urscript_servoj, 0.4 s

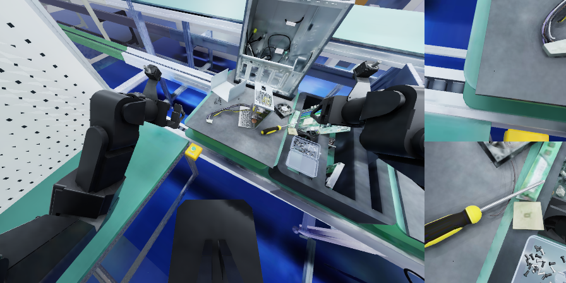R joints -27 59 36 -136 -33 -63 89, 472 -318 204, 61 -9 -79, -14 -99 1, 50. L joints 18 -26 -19 129 27 15 -89, 507 166 185, 66 -26 -71, -37 -93 0, 99. Torso joints 35. Base. Camera 218 24 476, 51 -1 -86, 0 -100 0
servoj([-0.4629, 1.0317, 0.6339, -2.3794, -0.5682, -1.0996, 1.5458]) # right
rq_move(128) # right
servoj([0.3216, -0.4491, -0.3363, 2.2598, 0.4708, 0.2680, -1.5523]) # left
rq_move(2) # left
set_torso([0.035])
set_base([0.000, 0.000, 0.0000])

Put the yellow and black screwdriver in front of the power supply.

set_base([0.019, -0.006, 0.0196])
